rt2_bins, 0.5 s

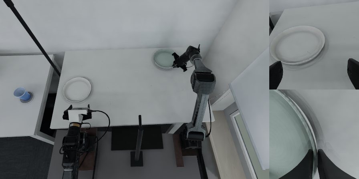R 500 -293 33, 25 24 -94, -78 -53 -34, 5. L 172 308 112, 92 6 -39, 3 -100 -7, 88. Camera -173 21 952, 47 -2 -88, -3 -100 1

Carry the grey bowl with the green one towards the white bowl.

0 128 128 134 126 128 129 255 128 128 128 128 128 128 0
